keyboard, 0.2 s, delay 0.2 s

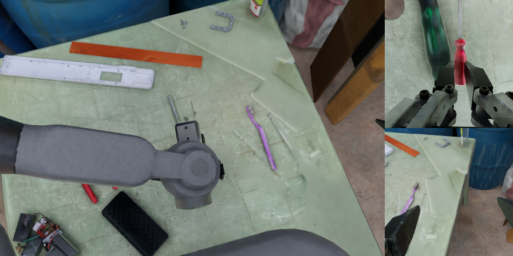R 403 673 296, -47 60 65, 81 -2 59, 88. L 33 851 205, 12 97 22, 98 -16 15, 13. Camera 916, 0 94 35, 100 0 0

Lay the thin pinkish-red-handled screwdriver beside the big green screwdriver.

L> d3 f14 w3 q1 x13
